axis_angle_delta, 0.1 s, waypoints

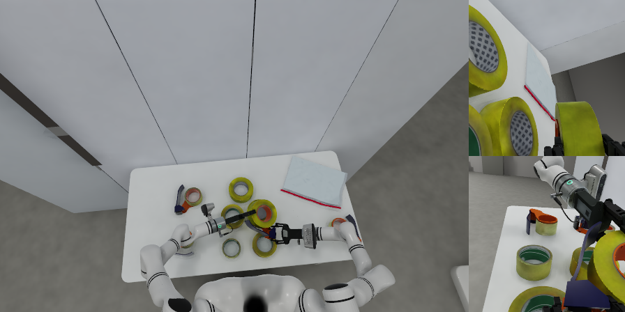R 274 -135 117, 17 86 -48, 98 -12 13, 51. L 372 -34 151, 30 -91 -27, -15 -33 93, 47. Camera 59 47 1397, 45 -2 -90, -8 -100 -2

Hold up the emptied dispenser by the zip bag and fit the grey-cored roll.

right position: 0.0 0.0 0.0; rotation: 0.94 0.19 -0.29 0.2; gripper: 1.0
left position: 0.0 0.1 -0.1; rotation: -0.30 0.95 0.07 0.2; gripper: 6.2
